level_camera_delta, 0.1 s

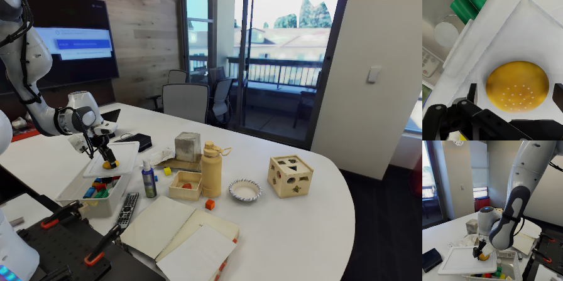R -473 513 813, 9 99 8, -69 0 72, 88. Camera 643, 0 44 90, 100 1 0

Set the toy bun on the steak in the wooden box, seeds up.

R500505505500500501500
